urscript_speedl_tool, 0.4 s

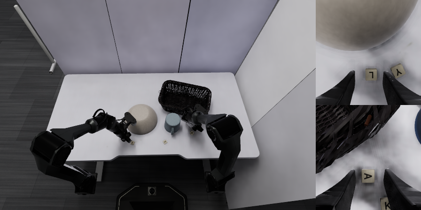R 212 924 448, 31 91 26, 67 -2 -74, 39. L -172 909 375, 15 98 14, 68 0 -73, 39. Camera 946, 0 85 53, 100 0 0

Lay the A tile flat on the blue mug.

speedl(in_tool([-0.012, 0.000, 0.027, 0.00, 0.00, 0.00]), a=5) # right
rq_move(157) # right
speedl(in_tool([0.000, 0.000, 0.000, 0.00, 0.00, 0.00]), a=5) # left
rq_move(157) # left
